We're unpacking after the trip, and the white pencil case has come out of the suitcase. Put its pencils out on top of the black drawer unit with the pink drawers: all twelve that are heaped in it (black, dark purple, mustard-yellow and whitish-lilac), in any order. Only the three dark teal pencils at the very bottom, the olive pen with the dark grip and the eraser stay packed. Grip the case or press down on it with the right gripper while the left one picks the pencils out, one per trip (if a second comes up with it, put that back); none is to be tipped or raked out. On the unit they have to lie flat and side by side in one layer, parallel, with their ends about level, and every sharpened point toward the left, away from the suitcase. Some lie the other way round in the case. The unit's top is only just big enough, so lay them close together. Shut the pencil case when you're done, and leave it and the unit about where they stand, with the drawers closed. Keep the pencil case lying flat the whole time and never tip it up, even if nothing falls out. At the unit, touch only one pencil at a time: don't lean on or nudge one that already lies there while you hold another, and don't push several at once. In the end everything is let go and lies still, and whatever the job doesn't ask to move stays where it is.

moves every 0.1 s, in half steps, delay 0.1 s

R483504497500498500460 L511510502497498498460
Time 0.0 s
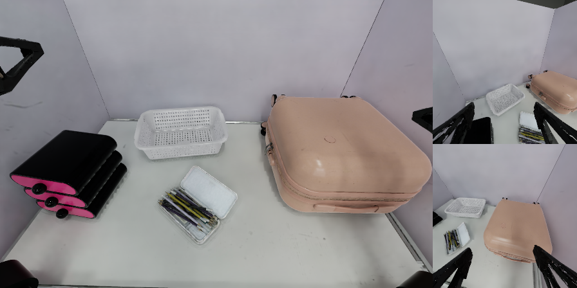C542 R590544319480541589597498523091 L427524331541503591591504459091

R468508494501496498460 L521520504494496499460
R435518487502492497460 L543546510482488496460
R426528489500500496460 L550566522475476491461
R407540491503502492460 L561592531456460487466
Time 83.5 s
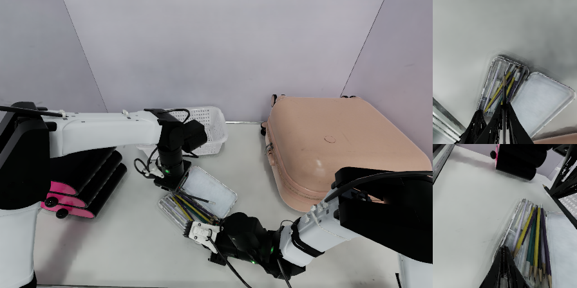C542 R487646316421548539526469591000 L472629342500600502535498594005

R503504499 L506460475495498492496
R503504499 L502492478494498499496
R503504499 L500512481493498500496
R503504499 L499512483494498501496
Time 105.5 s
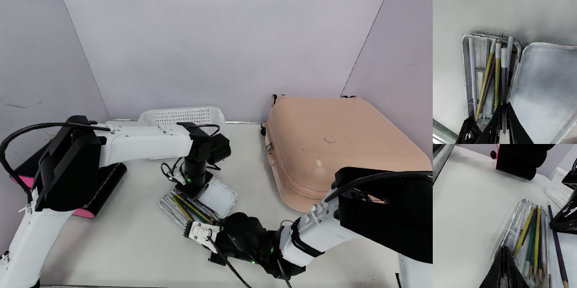C542 R487646316421548538526469591000 L486636344495600504556500583005

R502504501 L496392518
R502504501 L486428510
R502504501 L481450507
R502504501 L482486505497500505496
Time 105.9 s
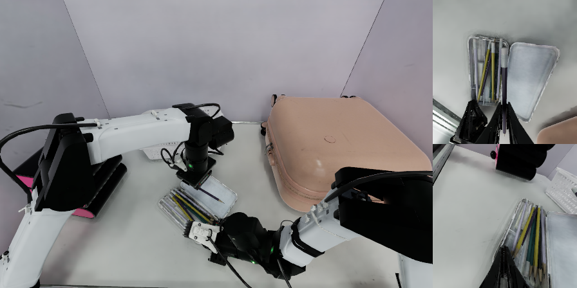C542 R487646316421548538526469591000 L487629345495600505556499583005

R502504501 L485512505496500507496
R502504501 L489512507497500505496
R502504501 L489510507
R502504501 L489506507
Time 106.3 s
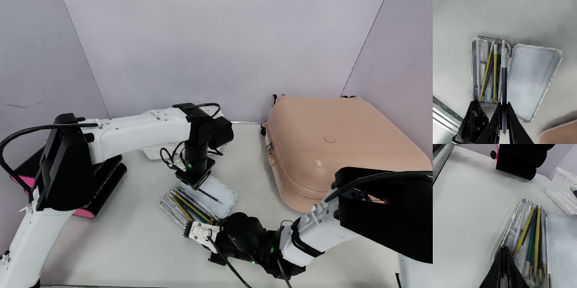C542 R487646316421548538526469591000 L486630344494600504556500583005

R502504501 L489500507
R503504499 L489498507
R502504501 L489498507
R503504499 L489498507
R502504501 L489498507
R502504501 L489498507
R503504499 L490498508
R502504501 L494498506
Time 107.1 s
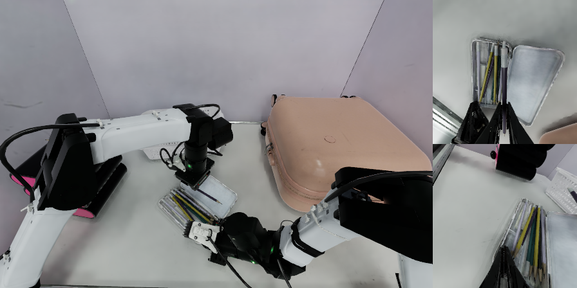C542 R487646316421548538526469591000 L485631345493600503555501584005

R502504501 L498496503
R502504501 L502494501
R502504501 L503492502
R503504499 L503492502
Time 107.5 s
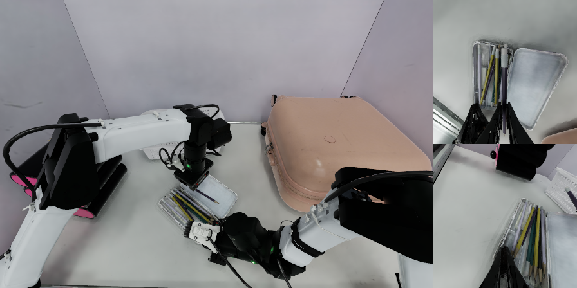C542 R487646316421548538526469591000 L485631345492600502555503583005

R502504501 L503492502
R502504501 L503492502
R502504501 L503492502
R502504501 L503492502
R502504501 L503492502
R502504501 L501476503
R503504499 L495462504502500497496
R503504499 L481434504503502495496
R502504501 L466412502503504495496
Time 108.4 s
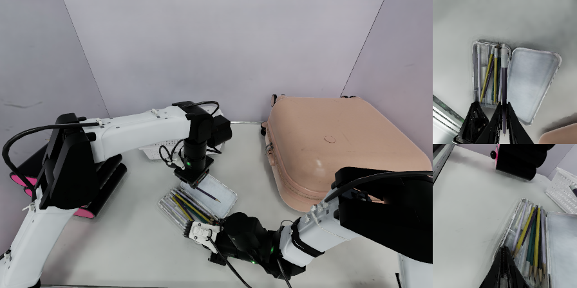C542 R487646316421548538526469591000 L485628346493600503556502583005

R502504501 L444382503506532494496
R502504501 L434350503513558491496
R502504501 L419338501517588492496
R502504501 L410342500522608495496
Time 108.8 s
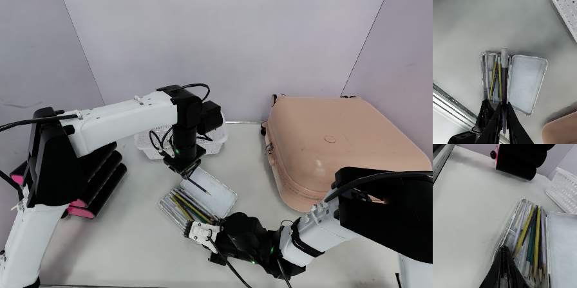C542 R487646316421548538526469591000 L477614347496600506570498572005

R502504501 L398366500525626506496
R502504501 L387390500525638516496
R502504501 L377416503529648525496
R503504499 L373430507530656531496
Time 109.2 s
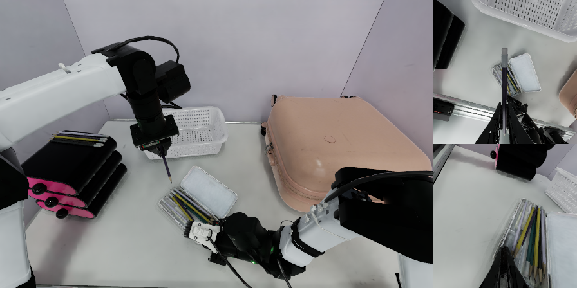C542 R487646316421548538526469591000 L458593347503598517599495513005

R502504501 L367444509534660536496
R502504501 L369448517538664538496
R502504501 L364462521540666542496
R502504501 L358468527541668547496
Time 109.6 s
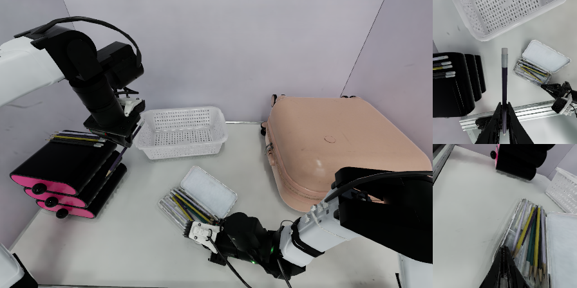C542 R487646316421548538526469591000 L438587347503597525587510451005

R502504501 L352476532541668552496
R502504501 L347480536541668554496
R503504499 L346494543539664555496
R503504499 L344506549537660554496
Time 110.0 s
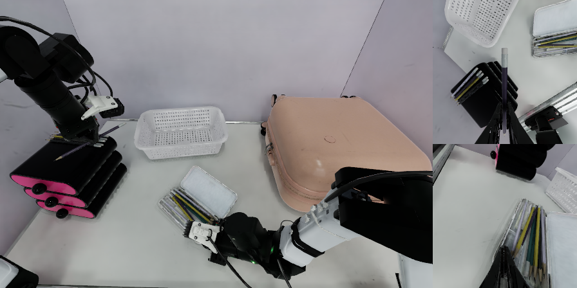C542 R487646316421548538526469591000 L419585349501595532552527419005

R502504501 L363528556532638546496
R502504501 L385546563529616537496
R502504501 L420556563523590527496
R502504501 L458554563519564514496
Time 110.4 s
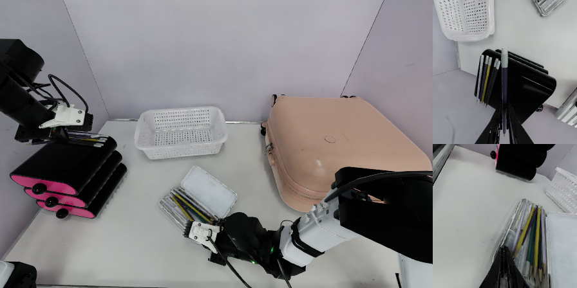C542 R487646316421548538526469591000 L397593353501594535506535406005

R502504501 L499532558518542504496
R502504501 L510526551515528498496
R502504501 L512520538513516494496
R503504499 L509512527511510493496
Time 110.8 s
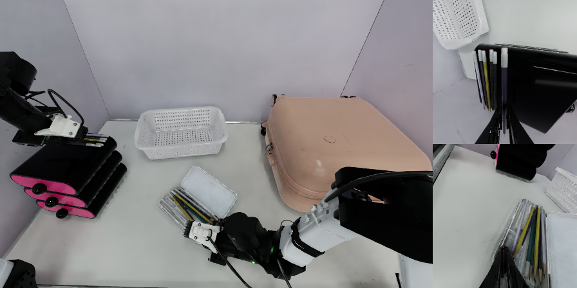C542 R487646316421548538526469591000 L396597358504592538489538408005

R502504501 L508510514507506497496
R502504501 L507512504501504498496
R502504501 L508514503
R502504501 L508514503
